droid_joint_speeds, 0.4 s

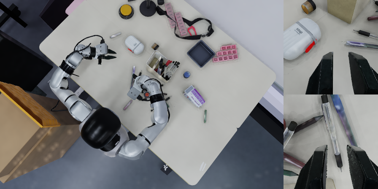R joints -85 -18 68 33 -11 -42 75, 265 50 71, -10 20 -97, -11 97 22, 20. L joints -9 71 9 -1 -43 27 -57, 299 226 133, 55 -66 -51, -77 -64 1, 16. Camera 138 -98 1328, 8 8 -99, 63 -77 -1

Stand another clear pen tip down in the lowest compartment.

[-0.21, 0.18, 0.32, -0.03, -0.18, -0.02, -0.05, 0.73, 0.00, 0.00, 0.00, 0.00, 0.00, 0.00, 0.00, 0.81]
